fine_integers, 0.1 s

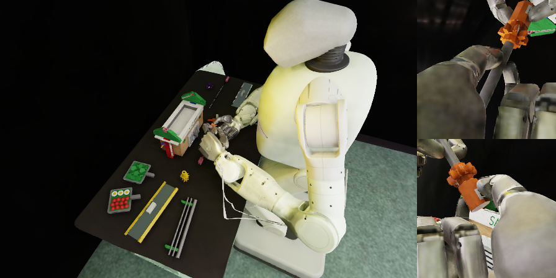R 358 40 156, 42 62 66, -9 -70 71, 20, tips -30 -83 197, -27 -107 197, -15 -76 100, 4 -80 92, 22 -87 79. L 343 82 195, 22 -95 -21, 96 17 21, 8, tips -29 95 189, -29 110 189, -12 79 98, 5 80 91, 24 86 80. Camera 148 690 863, 22 -61 -76, -94 -34 0
35767,4044,15560,5347,10671,26348,1958,-2983,-8299,19689,-2678,-10717,19717,-1545,-7575,9965,374,-8021,9224,2211,-8712,7923,34331,8225,19533,13072,13244,-8045,818,-2865,9536,18897,-2903,11030,18872,-1220,7918,9767,533,8020,9126,2447,8573,8046

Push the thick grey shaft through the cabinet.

35724,4118,15530,5316,10748,26286,861,-2990,-8284,19697,-2681,-10725,19720,-1544,-7573,9967,374,-8021,9224,2201,-8725,7913,34351,8244,19572,13071,13227,-8039,0,-2874,9518,18911,-2905,11037,18876,-1225,7925,9758,527,8030,9114,2447,8573,8045
